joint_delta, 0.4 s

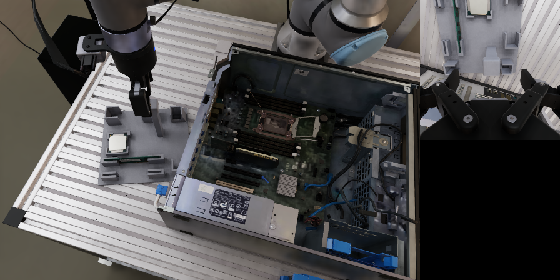R joints 35 -86 111 -116 -90 -163, 391 -320 168, 0 0 -100, -95 -31 0, 88. Camera 727 -98 715, -44 -11 -89, -25 97 0

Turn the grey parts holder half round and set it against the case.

R498516529454500499485
